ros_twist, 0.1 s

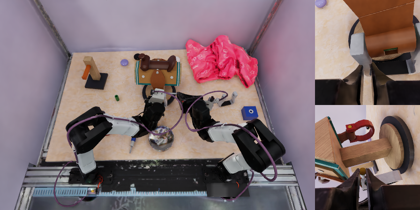R 350 -113 135, 94 21 -26, -26 1 -96, 11. L 348 28 76, 95 -3 -30, -10 -97 -22, 9. Camera -161 -26 951, 49 2 -87, 0 -100 -3

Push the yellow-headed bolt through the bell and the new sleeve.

right_twist: {linear: {x: -0.005, y: -0.034, z: -0.003}, angular: {x: 0.00, y: 0.00, z: 0.00}}
right_gripper: {position: 0.000}
left_twist: {linear: {x: -0.004, y: -0.003, z: -0.002}, angular: {x: 0.01, y: 0.00, z: -0.03}}
left_gripper: {position: 0.000}
